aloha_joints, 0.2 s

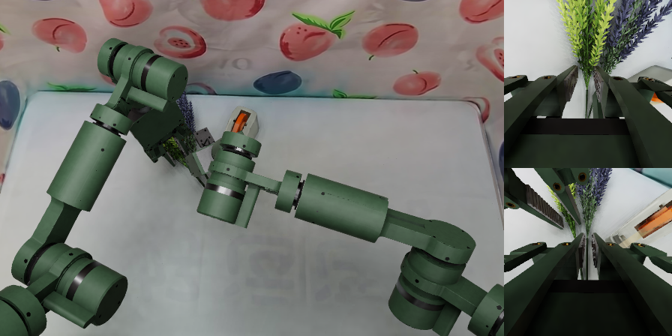R joints 156 -127 21 33 32 -70 -134, 538 93 37, 42 21 -88, 40 -92 -3, 11. L joints -137 -117 110 -55 -1 100 -68, 563 145 32, 8 -12 -99, 56 -82 15, 26. Camera 59 38 921, 46 -5 -89, -10 -99 0
[-2.389, -2.041, 1.927, -0.958, -0.024, 1.744, -1.180, 0.31, 2.724, -2.208, 0.360, 0.585, 0.560, -1.223, -2.345, 0.13]

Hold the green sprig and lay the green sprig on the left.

[-2.386, -2.029, 1.948, -0.958, -0.042, 1.738, -1.188, 0.31, 2.726, -2.217, 0.357, 0.558, 0.566, -1.205, -2.353, 0.15]
